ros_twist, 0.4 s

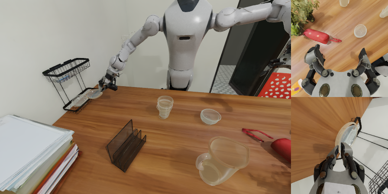R 396 -563 104, 51 -46 -73, 51 -52 69, 7. L 435 413 302, 52 -33 -79, -54 -84 0, 113. Camera 1023 -32 565, -78 -22 -58, -25 97 -4

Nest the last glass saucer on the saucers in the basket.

right_twist: {linear: {x: 0.043, y: -0.133, z: -0.015}, angular: {x: 0.00, y: 0.01, z: -0.11}}
right_gripper: {position: 0.000}
left_twist: {linear: {x: 0.000, y: 0.000, z: 0.000}, angular: {x: 0.00, y: 0.00, z: 0.00}}
left_gripper: {position: 0.114}
